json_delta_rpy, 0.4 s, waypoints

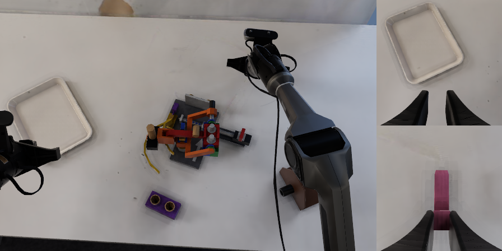R 578 -158 47, 49 -6 -87, -12 -99 0, 14. L 228 331 247, 58 12 -81, 17 -99 -3, 17. Camera -1 -14 873, 43 4 -90, 6 -100 -2

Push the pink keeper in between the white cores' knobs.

{"right": {"position": {"x": -0.9, "y": 0.1, "z": 6.3}, "rotation": {"roll": 0.0, "pitch": -0.2, "yaw": -0.1}, "grip": 0.00}}
